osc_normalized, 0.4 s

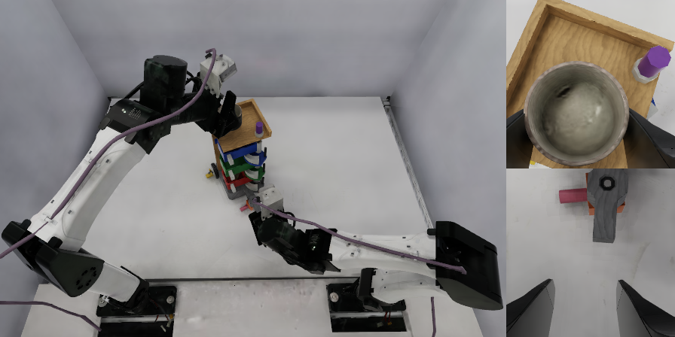R 189 -31 90, 75 39 -54, 45 -89 -1, 40. L 353 53 344, 58 -68 -45, -75 -66 4, 55. Camera -109 9 852, 53 -2 -85, -2 -100 1

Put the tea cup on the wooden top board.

[0.003, 0.000, 0.001, -0.005, -0.004, 0.007, 0.12, -0.002, -0.003, 0.002, -0.004, 0.002, -0.004, 0.69]
